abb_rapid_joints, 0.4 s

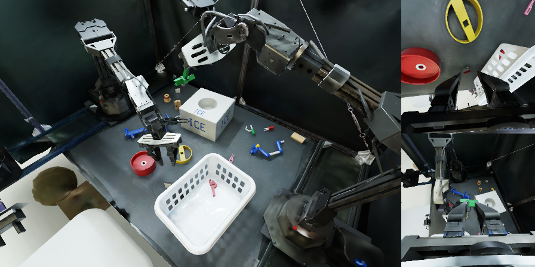R joints -2 -14 -3 -8 53 11, 30 -19 401, 13 79 -59, 99 -16 0, 11. L joints -12 19 5 2 46 -127, -112 -19 80, -5 -33 -94, 39 -87 29, 41. Camera -345 -354 654, 54 42 -73, 62 -79 0
T_ROB_R: MoveAbsJ [-1.6,-13.6,-3.3,-8.3,52.9,10.7], vmax, fine, tool0;
T_ROB_R: g_MoveTo 10.8;
T_ROB_L: MoveAbsJ [-11.9,19.0,5.3,1.6,46.0,-126.9], vmax, fine, tool0;
T_ROB_L: g_MoveTo 40.7;

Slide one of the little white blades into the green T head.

T_ROB_R: g_MoveTo 0.0;
T_ROB_L: MoveAbsJ [-13.1,23.3,-1.0,-3.5,50.0,-133.7], vmax, fine, tool0;
T_ROB_L: g_MoveTo 41.3;
